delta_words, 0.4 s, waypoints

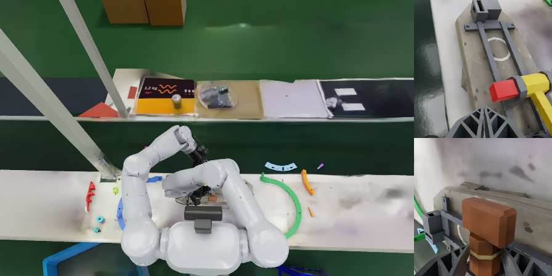R -3 1230 430, 70 71 9, -71 70 2, 25. L -24 1197 558, 55 76 -34, -27 -23 -94, 0. Camera 1317, -2 85 53, 100 2 0

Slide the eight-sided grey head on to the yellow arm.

R left 1 tipaway 0 open 13 L right 0
